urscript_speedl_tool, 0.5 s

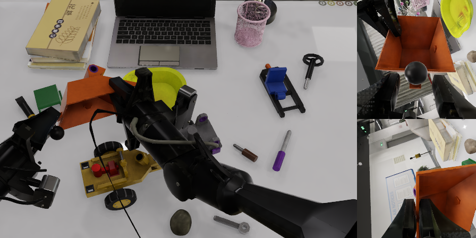R -107 494 400, -59 10 80, -19 95 -26, 3. L -217 506 335, 44 13 89, -43 90 8, 38. Camera 726, 0 83 56, 100 0 0

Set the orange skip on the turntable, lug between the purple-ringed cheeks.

speedl(in_tool([0.000, 0.000, 0.000, 0.00, 0.00, 0.00]), a=5) # right
rq_move(255) # right
speedl(in_tool([0.001, -0.002, 0.005, 0.00, 0.00, 0.00]), a=5) # left
rq_move(149) # left
